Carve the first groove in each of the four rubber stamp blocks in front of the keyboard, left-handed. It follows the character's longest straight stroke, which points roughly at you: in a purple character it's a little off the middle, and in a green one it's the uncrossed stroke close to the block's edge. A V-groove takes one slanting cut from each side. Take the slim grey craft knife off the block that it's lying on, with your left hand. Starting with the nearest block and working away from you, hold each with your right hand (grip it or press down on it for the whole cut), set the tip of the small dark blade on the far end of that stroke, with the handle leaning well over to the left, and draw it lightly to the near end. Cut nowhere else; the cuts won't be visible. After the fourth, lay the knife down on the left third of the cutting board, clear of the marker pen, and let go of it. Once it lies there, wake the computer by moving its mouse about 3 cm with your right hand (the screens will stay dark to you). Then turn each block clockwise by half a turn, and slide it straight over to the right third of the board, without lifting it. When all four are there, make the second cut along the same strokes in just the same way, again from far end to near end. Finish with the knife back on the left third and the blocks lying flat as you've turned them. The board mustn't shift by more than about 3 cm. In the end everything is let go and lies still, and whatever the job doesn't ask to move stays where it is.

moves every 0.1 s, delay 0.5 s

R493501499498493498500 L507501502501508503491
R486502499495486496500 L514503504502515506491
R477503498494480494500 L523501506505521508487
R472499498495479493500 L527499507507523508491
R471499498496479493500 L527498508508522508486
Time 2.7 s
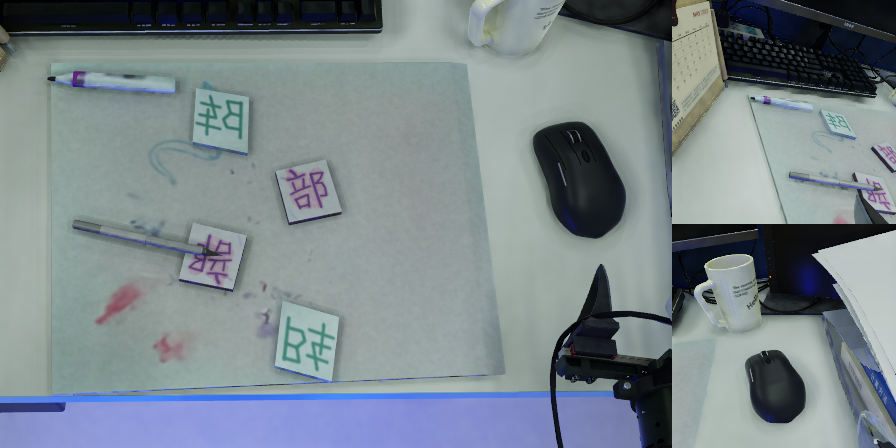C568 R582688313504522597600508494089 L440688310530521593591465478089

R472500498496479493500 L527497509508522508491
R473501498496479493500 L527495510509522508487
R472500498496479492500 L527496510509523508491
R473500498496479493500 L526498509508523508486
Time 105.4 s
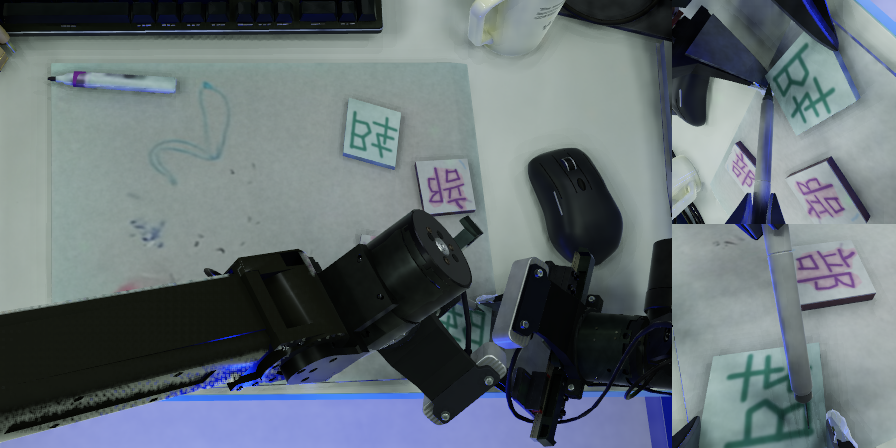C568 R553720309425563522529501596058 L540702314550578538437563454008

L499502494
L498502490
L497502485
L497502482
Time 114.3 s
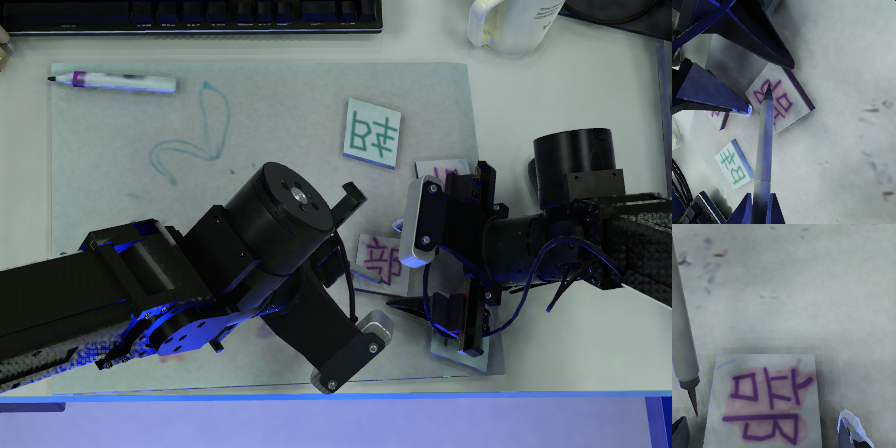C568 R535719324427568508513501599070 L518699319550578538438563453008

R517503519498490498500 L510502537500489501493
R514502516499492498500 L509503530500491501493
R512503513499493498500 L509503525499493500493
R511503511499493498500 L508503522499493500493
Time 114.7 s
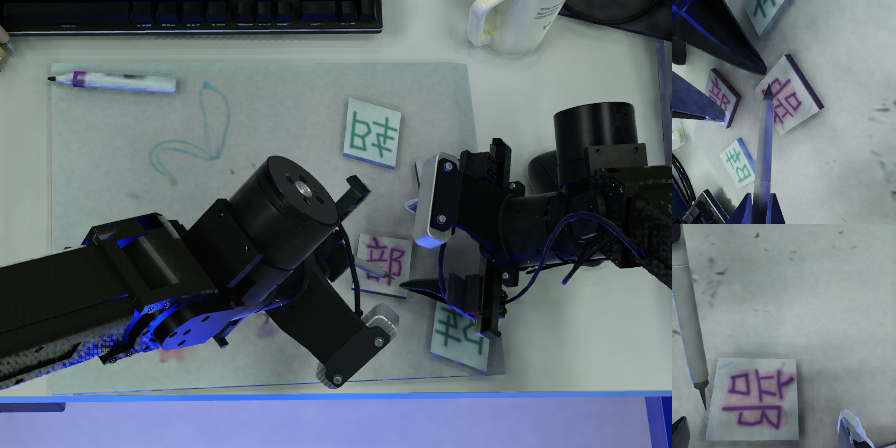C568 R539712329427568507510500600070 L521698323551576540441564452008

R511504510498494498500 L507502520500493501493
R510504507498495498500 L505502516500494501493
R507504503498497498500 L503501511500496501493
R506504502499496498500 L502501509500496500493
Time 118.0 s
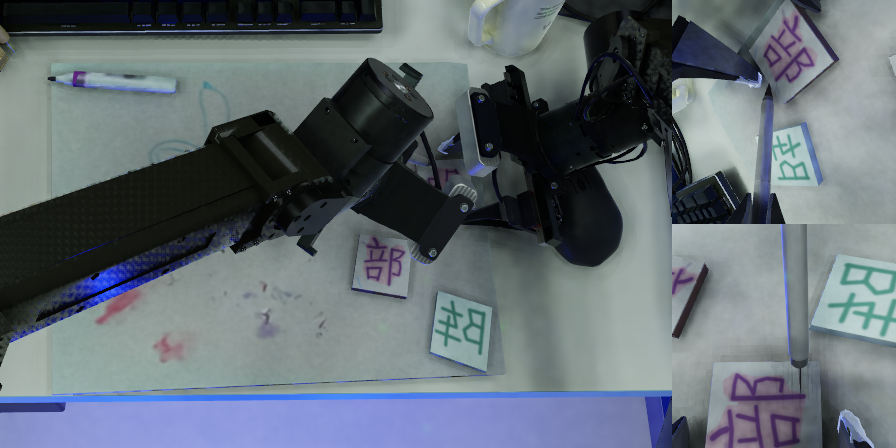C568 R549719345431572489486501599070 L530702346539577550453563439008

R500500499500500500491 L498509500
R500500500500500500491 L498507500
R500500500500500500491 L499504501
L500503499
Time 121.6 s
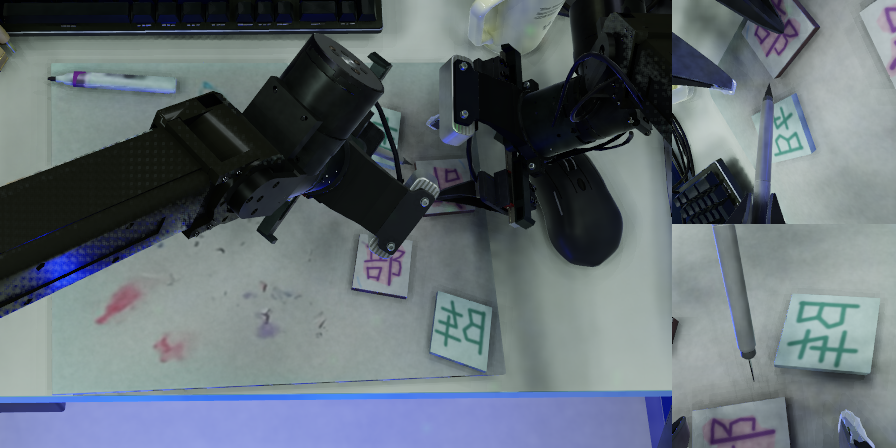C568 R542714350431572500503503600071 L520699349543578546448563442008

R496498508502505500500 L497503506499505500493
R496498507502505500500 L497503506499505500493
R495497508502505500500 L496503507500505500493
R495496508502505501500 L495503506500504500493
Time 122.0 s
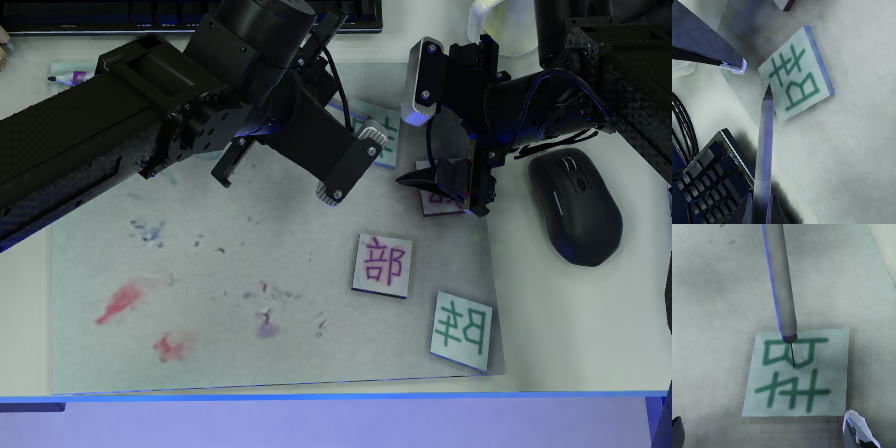C568 R536714354431572507514503599075 L514699358547577543445564446008

R496496508503505501500 L496503506499504500493
R497496508503504500500 L498503505499505499493
R496496508503504500500 L497503505499505499493
R497496507502503500500 L498503503499504500493
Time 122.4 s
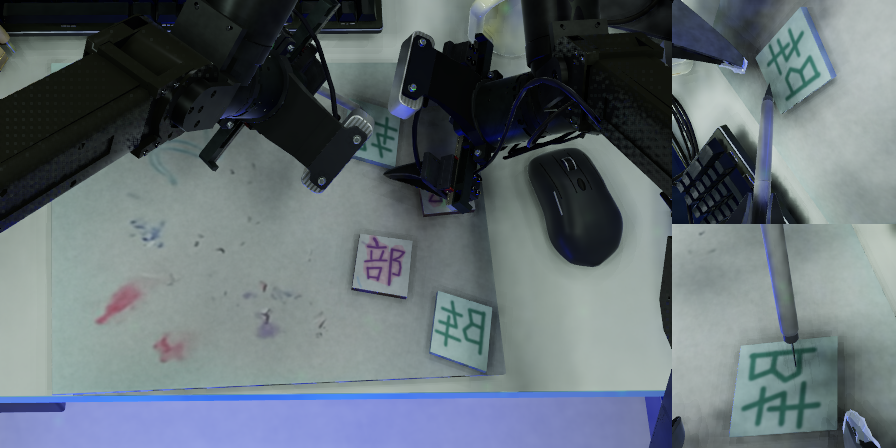C568 R535715355432573511519504598075 L513700361549577541443564448008

R499495506502502500500 L500502500
R500495506 L501502498
R500495505503500500500 L501502498
R500494505503500500500 L501502498
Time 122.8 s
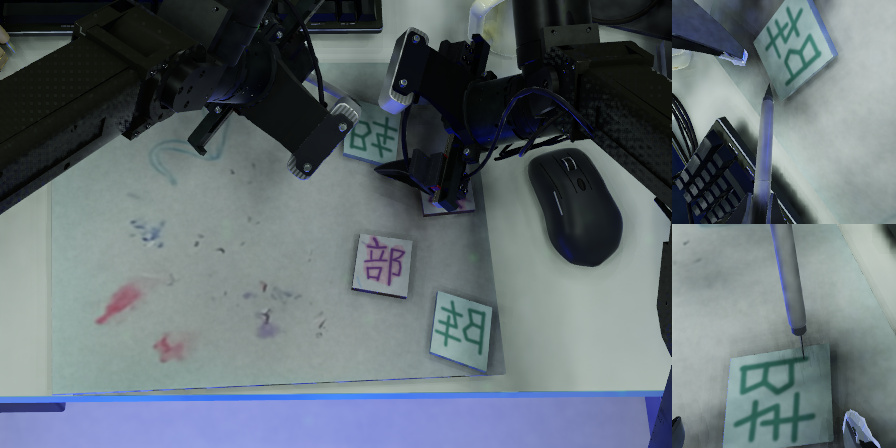C568 R533716356433573514524503597075 L511700363550577539441564450008

R500494505503500500500 L501502498
R500495505
R500497503
hold
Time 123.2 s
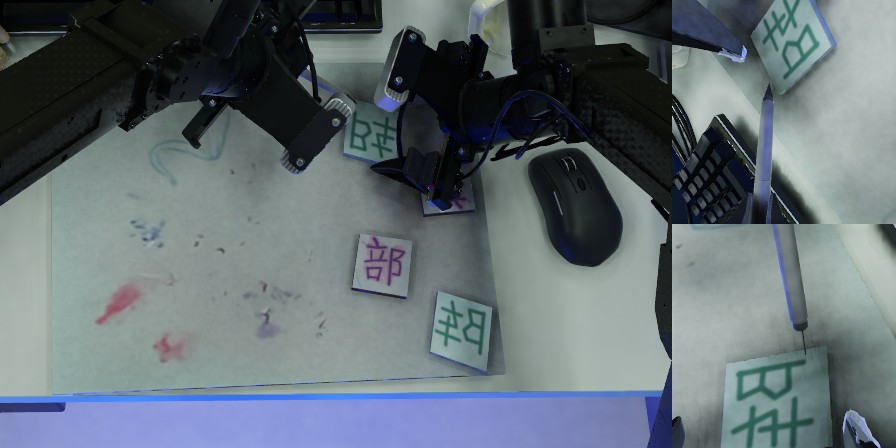C568 R533716356433573515526504597075 L511700364550577539441563450008

hold
hold
hold
R497506501
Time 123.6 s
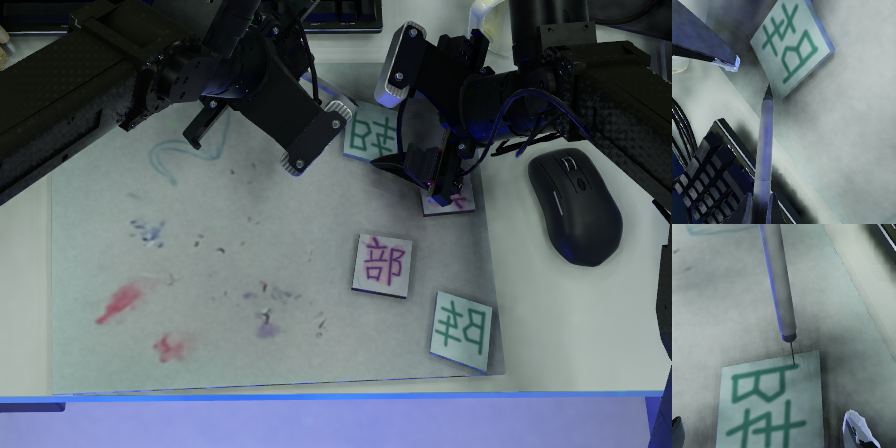C568 R533715357433573516526502597075 L511700363551577538440564451008

R495512501 L499502500
R495516500 L499503500
R497519498 L499503501
R500513499 L500502502
R500507499 L500502502
R500505498 L500501502
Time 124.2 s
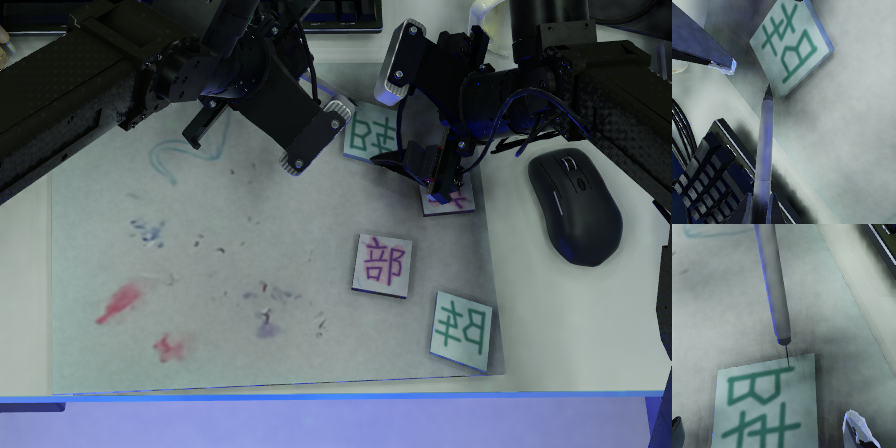C568 R532715358433572518526500597075 L511701363551577537440563451008

R500505498 L500501502
R500505498 L501501501
R500505498 L501502501
R500504498499499501473 L501503501
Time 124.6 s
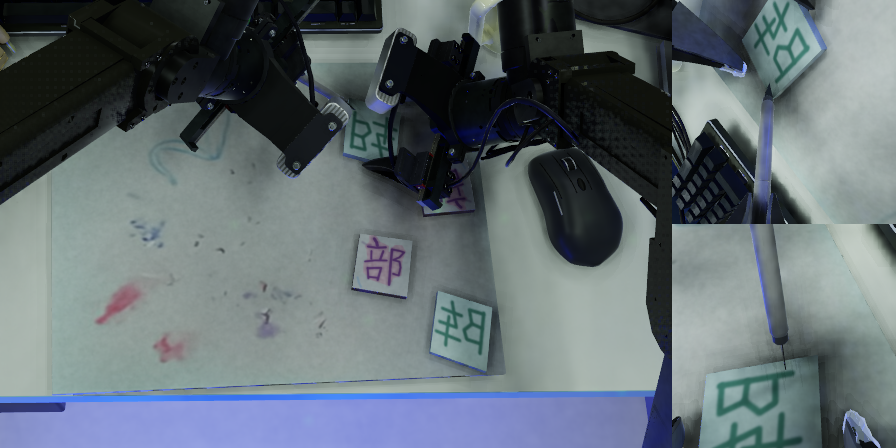C568 R531718358433572518526500597075 L510702363551578537440563451008

R500502499499499501473 L501503501
R499500499500499501483 L501504501
R499500499500500500491 L500505501
R499500499500500500491 L500503501
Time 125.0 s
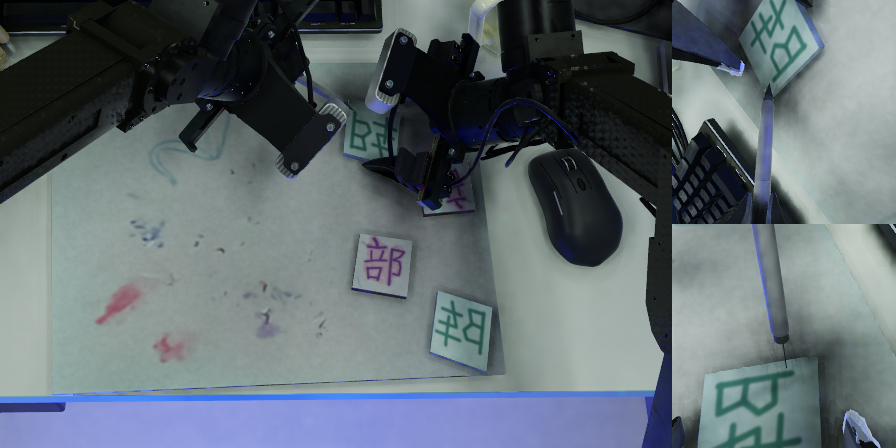C568 R531719358433572517526501597075 L510703363551578537440563451008

R500500499500500500492 L500502501
L500502498
L500502495
L499502491
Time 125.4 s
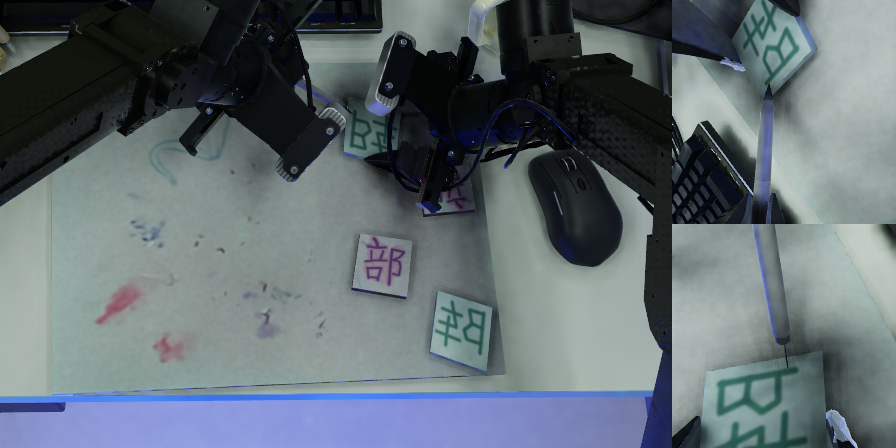C568 R531720358433572517526501597057 L510704363551577537440563451008

L499502487
L498502483
L498502481
L499502481
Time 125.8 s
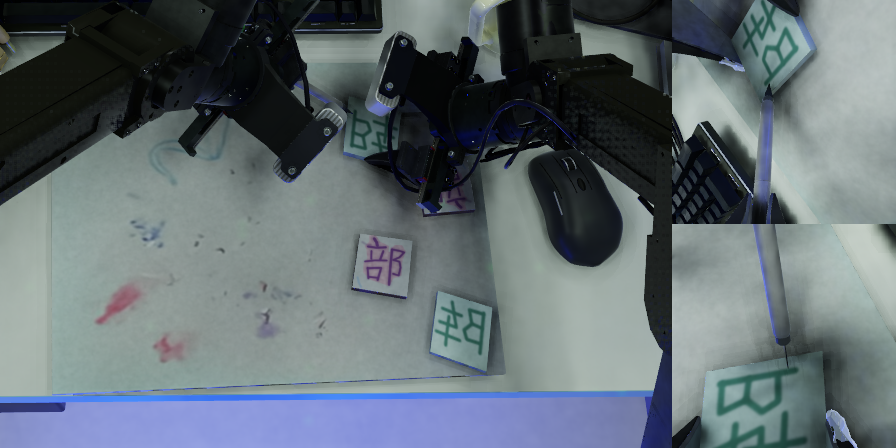C568 R531720358433572517526501597057 L510704363552577538441564451008

L499502482
L499502484
L499502485
L500502489
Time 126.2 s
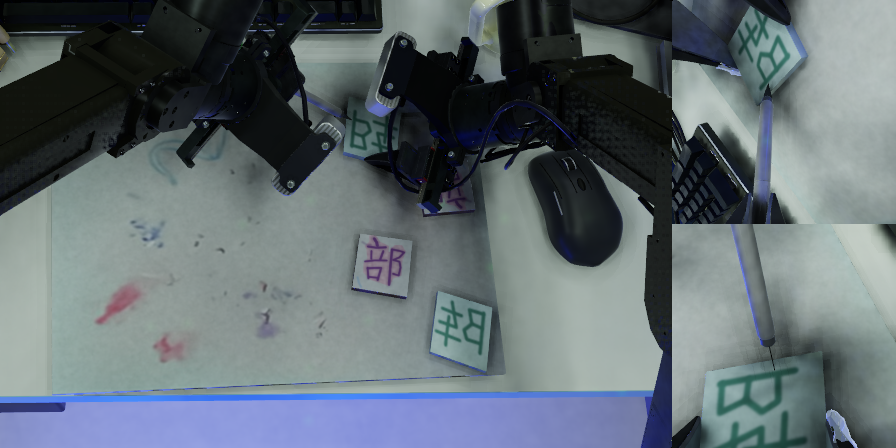C568 R531720358433572517525501597057 L510704360552576539441565452008

L500502491
L500496493
L500491493
L500487494
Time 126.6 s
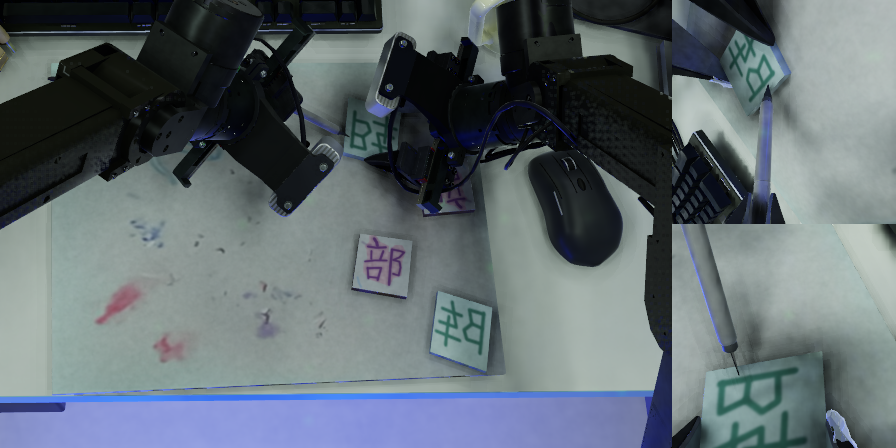C568 R531720358433572517525501597057 L509704356552576539441565452008

L501484497
R500499501500500500520 L501484499
R500499500500500500520 L501486500
R501498501500500500514 L501489500
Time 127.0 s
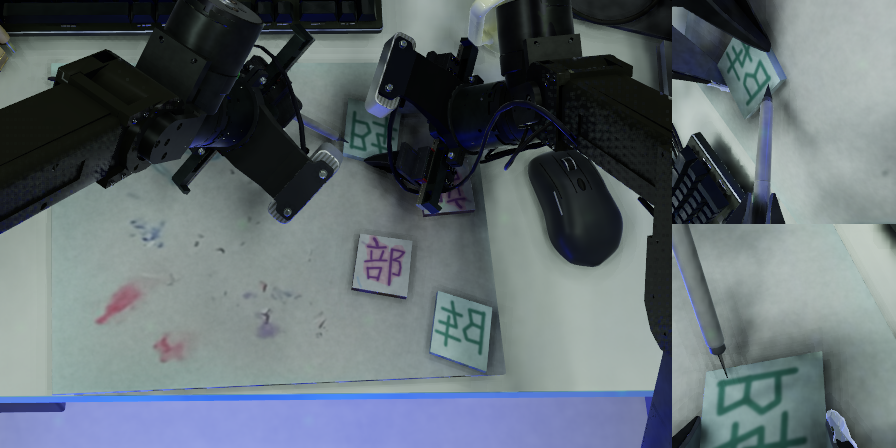C568 R531720358433572517525501597057 L509704354551577538440564452008

R502497503 L502490500
R502492502 L502491500
R503489502 L502491500
R503487503 L501491501
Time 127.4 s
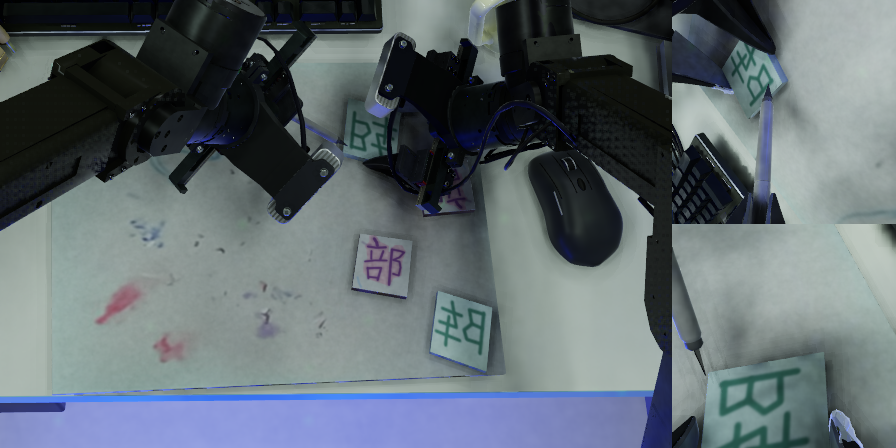C568 R531719357432572516525502597074 L509701353550578537439562451008

R503487505 L501491501
R502488504 L501492501
R502488503 L501492501
R502487503503499500500 L501494501
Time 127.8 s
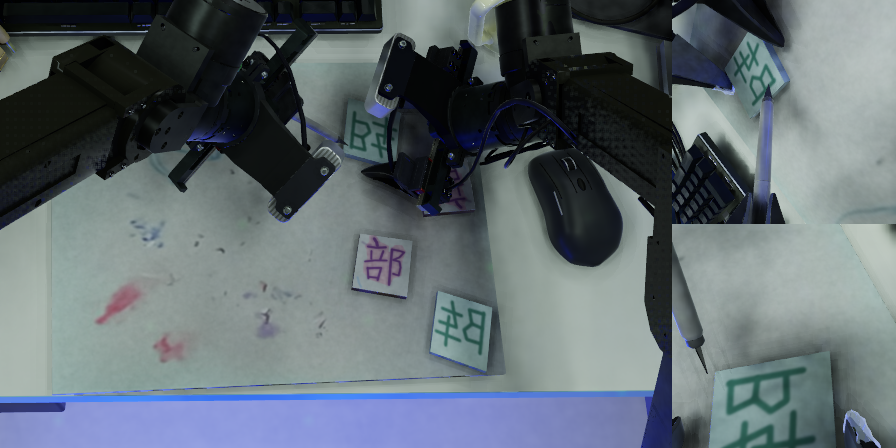C568 R531719356433573515525504597076 L509701353550578537439562451008

R501489504503499500500 L501497500
R501493504
R501495504
R501496504
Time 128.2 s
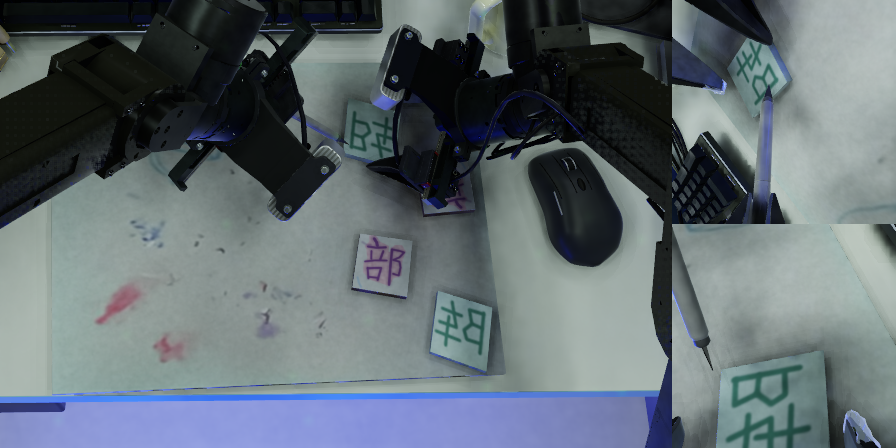C568 R532716357433573515526504596076 L509699353551578537439563451008

R500496504
R500496504
R500496503
R500497503
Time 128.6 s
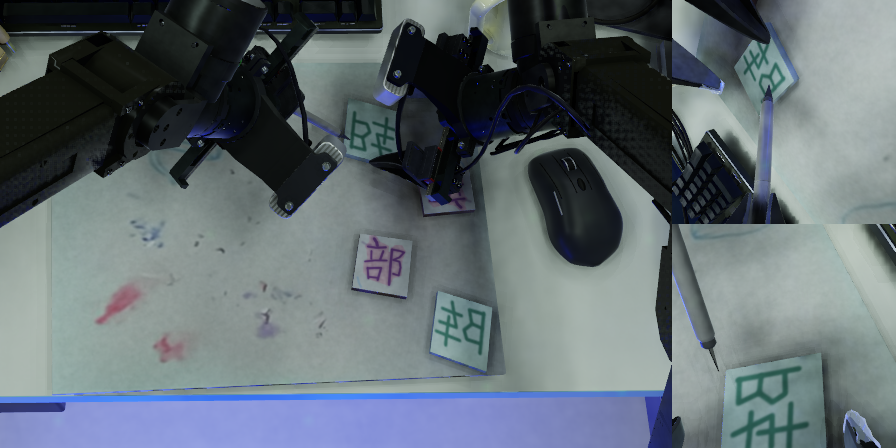C568 R532714357433573515526504597076 L509699353551577537440563451008

R500498502
hold
hold
hold
